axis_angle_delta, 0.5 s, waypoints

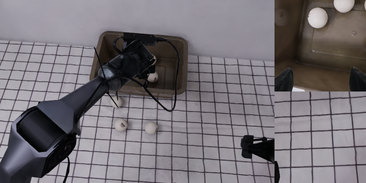R 274 -293 144, 49 1 -87, 1 -100 0, 100. L 464 90 135, 42 20 -89, 14 -98 -15, 58. Camera 2 8 815, 50 5 -86, 11 -99 0

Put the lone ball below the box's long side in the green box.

right position: 0.0 0.0 0.0; rotation: -0.95 0.30 -0.04 0.1; gripper: 10.0
left position: -12.7 0.6 -4.9; rotation: -0.25 0.67 -0.70 32.1; gripper: 5.9
